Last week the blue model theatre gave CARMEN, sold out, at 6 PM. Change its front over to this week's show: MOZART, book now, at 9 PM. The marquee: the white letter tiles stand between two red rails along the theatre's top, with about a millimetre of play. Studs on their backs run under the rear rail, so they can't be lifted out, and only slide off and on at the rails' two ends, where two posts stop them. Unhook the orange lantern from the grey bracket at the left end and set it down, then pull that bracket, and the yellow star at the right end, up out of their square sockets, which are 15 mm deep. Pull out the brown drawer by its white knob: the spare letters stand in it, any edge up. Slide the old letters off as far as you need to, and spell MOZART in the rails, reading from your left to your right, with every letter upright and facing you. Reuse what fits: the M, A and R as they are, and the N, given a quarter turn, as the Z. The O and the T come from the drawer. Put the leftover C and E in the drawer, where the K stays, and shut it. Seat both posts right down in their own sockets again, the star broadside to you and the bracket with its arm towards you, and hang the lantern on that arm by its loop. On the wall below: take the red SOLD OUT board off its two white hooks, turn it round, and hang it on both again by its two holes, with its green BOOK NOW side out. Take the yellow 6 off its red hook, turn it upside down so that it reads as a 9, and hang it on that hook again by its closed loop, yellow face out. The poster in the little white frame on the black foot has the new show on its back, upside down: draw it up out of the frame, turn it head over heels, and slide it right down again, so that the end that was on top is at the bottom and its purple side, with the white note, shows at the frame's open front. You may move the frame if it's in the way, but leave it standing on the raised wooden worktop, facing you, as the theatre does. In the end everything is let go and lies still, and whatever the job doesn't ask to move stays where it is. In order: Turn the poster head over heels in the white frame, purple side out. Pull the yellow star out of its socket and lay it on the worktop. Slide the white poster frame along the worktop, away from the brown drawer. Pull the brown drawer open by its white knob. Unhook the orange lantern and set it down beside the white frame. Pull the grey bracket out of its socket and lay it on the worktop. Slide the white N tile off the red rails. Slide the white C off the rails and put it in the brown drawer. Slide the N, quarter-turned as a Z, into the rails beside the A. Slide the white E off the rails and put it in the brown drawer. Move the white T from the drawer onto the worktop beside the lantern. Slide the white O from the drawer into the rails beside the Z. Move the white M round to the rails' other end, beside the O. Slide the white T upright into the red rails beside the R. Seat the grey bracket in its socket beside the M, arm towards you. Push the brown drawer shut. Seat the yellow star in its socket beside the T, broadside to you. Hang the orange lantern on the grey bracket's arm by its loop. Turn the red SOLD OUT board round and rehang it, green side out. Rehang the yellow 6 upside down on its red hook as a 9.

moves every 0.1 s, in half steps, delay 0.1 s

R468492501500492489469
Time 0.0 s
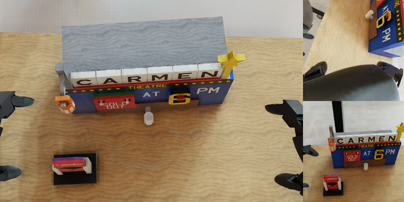C572 R549680291435572525484455588096e567672219 L453681294558578524520458589094e432675224

R436482506500484478469
R360466503510462449476
R306458498517448427489
R304468486526448423500
R332486475530456433500
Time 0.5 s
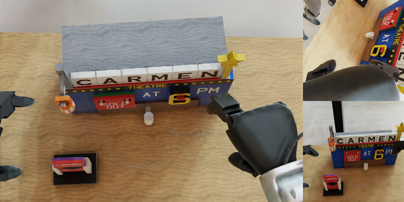C572 R529674293450585518456458579068e565671229 L453681294558578524520458589094e432675224

R364504469535462440500
R373502470540460442500
R386504465545460444500
R395506466546460446500
R406510463549462449500
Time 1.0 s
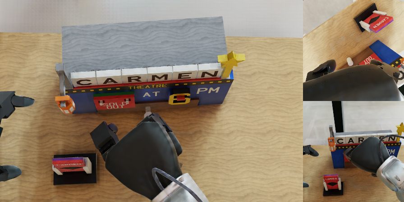C572 R493671286486593535415470544067e550669247 L453681294558578524520458589094e432675224

R413510463552460452500
R423512461554460456500
R427512462555460459500
R445510468546468469500
R459508473538474477500
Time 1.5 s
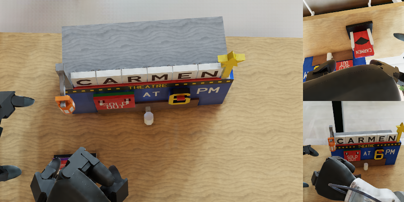C572 R477673279499578562401490512067e541667253 L453681294558578524520458589094e432675224

R476504483527482485500e486482514
R480498488520488490500e489478515
R489498494509494496500
R492498497
R496496501
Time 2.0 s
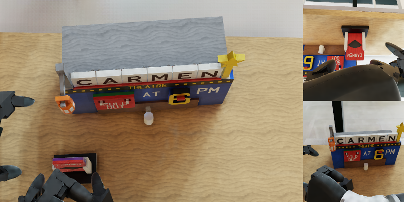C572 R472674275499565576400501497067e537664255 L453681294558578524520458589094e432675224

R496494501
R496494501
R496494501
R498494501
R498496501
hold
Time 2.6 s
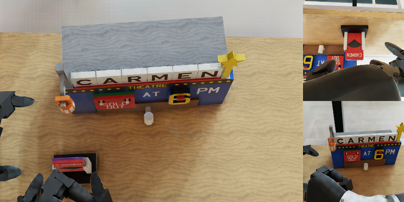C572 R471674275498565576400501497067e537664255 L453681294558578524520458589094e432675224

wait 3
R498506507501498502500
R498512511
R498522522
R499530530
R498536535e501492504
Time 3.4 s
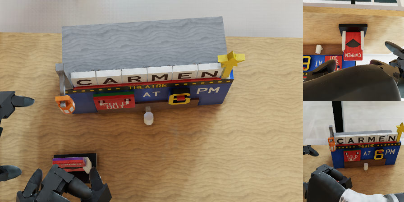C572 R471675278497564577400500496067e537664255 L453681294558578524520458589094e432675224

R499536537e498490507
R500528523
R502518510
R500506500
R501504497
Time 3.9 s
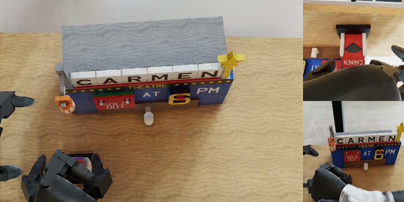C572 R471680283497564577400500496067e537663255 L453681294558578524520458589094e432675224

R501504497
R501504497
hold
hold
hold
R500502500498500501469
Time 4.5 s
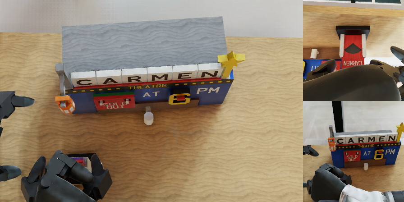C572 R471680283497564576400500496067e537663255 L453681294558578524520458589094e432675224

R500502500500500500469
R500500500500500500477
R501500502500500500490
R501500502500500500494
R500500500500500500494
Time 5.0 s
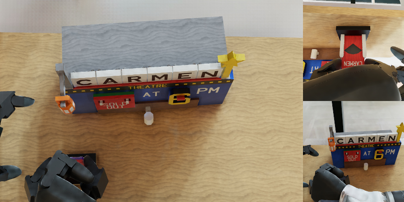C572 R471681283496565576400500496045e537663256 L453681294558578524520458589094e432675224

R500482500500500500494 L500500500500500500460
R501466502500500500504 L500500500500500500460
R500442500 L500500500500500500460
R500428500 L500500500500500500461
R499414498 L500500500500500500472
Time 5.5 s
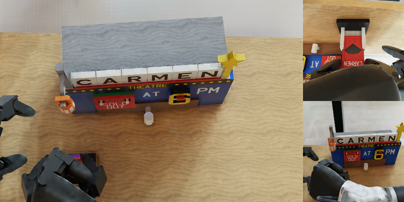C572 R470674283496565576400500495045e537660257 L453681294558578524520458589054e432675224

R499404498 L500500500500500500483
R500410500488500502500 L500500500500500500493
R503418501479498506500
R507442508456496513500 L508482499513510499500
R513458512437494520500 L518464495525520499500
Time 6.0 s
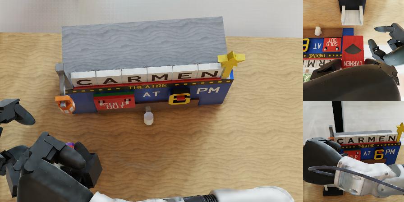C572 R471656283494570571400498494045e538649261 L453681294558578524520458588032e432675224

R520464518424494525500 L528424489552540495500
R526460522421494528500 L534394483570554492500
R532458526424494530500 L536376476579562489500
R534458528424496531500 L535372469580562486500
R538458526427496533500 L534386465574556486500
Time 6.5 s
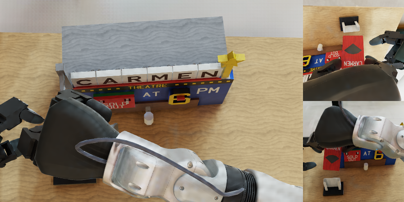C572 R476651288479595525402479499045e542645261 L460662292571563532542426552032e431673227

R540458525428498534500 L531402464568552487500
R542458525430498536500 L534420461560550490500
R541458523432498535500 L536432460557550491500
R532462516445498530500 L538456466545544495500
R523466510458498525500 L534472472535538495500
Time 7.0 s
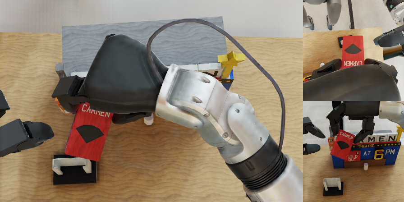C572 R485645294458587475410460516045e544643261 L469642285587541528544411493032e433669238

R514472503475498518500 L525488482521526498500
R509476501484498513500 L518494486513518499500
R504482499492498507500 L509498495504508500500
R501488497496498506500 L506500498
R499488496
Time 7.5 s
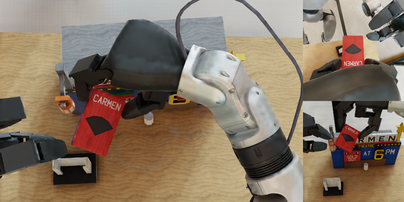C572 R488642295449577461414456524045e543643261 L473639281591537519541413473032e436667244

R497488497
R497490497
R499490496
R499492496
R499492498
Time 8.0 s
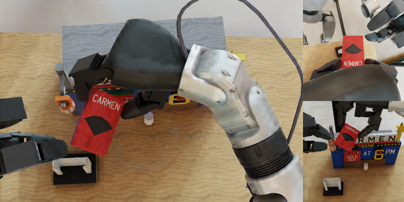C572 R488641295448576460414454524045e543643261 L473639281591537519541413473032e436667244

R500496500
hold
hold
hold
L517506506
L535514512
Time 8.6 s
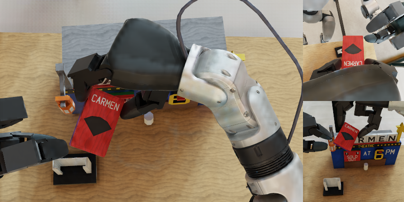C572 R488640294448576460414454523045e543642262 L474639282591537518541413473032e437667244

L544520515
L541520512
L524514508
L510506503
L501502502
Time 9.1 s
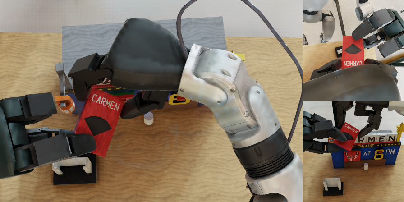C572 R488640295448576460414454523045e543642262 L481642284592536517539412474032e442670246

hold
hold
hold
L502500499503500501469
L502500499503500501469
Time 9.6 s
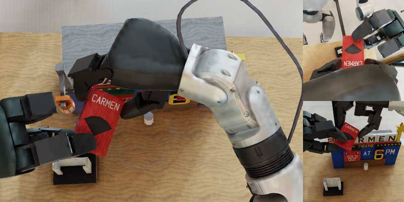C572 R488640295448576460414454523045e543642262 L481643284591537518541413474028e442670246

L499500498502500499479
L499500498500500500495
L500500500500500500495
L500500500500500500495
R500500500500500500523
R500500500500500500523
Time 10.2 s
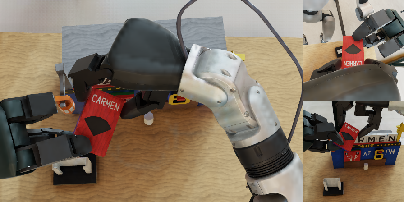C572 R488640294448576460414454523045e543642262 L481642284591537519541413473008e442670246

R515478511499500498517
R528456523500500500512
R552446534490510506508
R566452537476518511506
R591474542454538520505 L486496492487496499496
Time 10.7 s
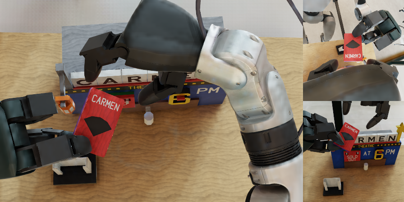C572 R494634299446574460416454528058e542637262 L481642284591537519541413473008e441670245

R605490545438554528505 L473490487473492497496
R608514542434558530505 L460482479452488493496
R593524535438552528505 L455478477438486490496
R588538533444548526500 L456482481422480487496
R591546531445548525500 L460486485413476486496
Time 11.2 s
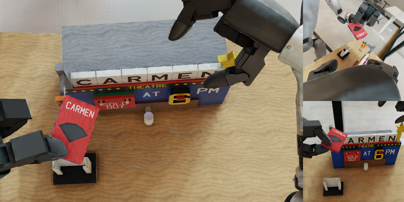C572 R517635308419543461445463575059e552640258 L473642281590541516541409504008e433670236

R591556529447550525500 L468494495411472487496
R593560529447550525500 L475502501414472488496
R585562525451548523500 L483516506417472489496
R580560523455546522500 L487526509418470493496
R552542512469532514500 L492538512419468495496
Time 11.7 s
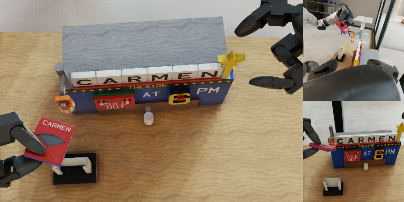C572 R536648314403515483482491598059e558644255 L468643280591542507527430566008e424664224

R528524506483518506500 L493548516419466495496
R509508501494506500500 L496562517419464495496
L498576516417464496496
L498580511426466498496
L497578510438470500496
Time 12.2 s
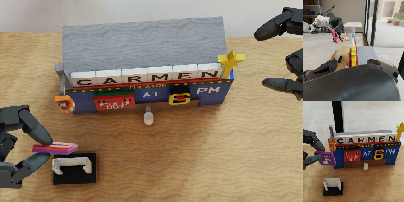C572 R542652315401508493493501600059e559646254 L468654283591541503506479598008e422658226

L498564505462480502496
L494548502481488501496
L491526504496494501496
L491508505
L492498507
